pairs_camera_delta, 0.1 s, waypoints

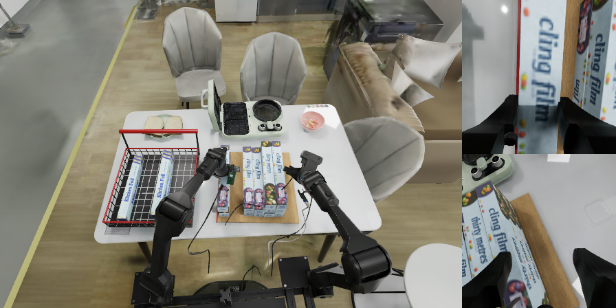R 279 81 968, 10 -4 99, 92 37 -8, 68. L -32 93 1084, 12 36 93, 99 -5 -11, 38. Camera 1055, -1 -57 -82

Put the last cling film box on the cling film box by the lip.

R: position x=+6 y=+0 z=+15 rotation rx=-0.4 ry=-1.1 rz=-0.8 | L: position x=+5 y=-11 z=-10 rotation rx=+2.2 ry=+0.5 rz=-0.2 grip=-16
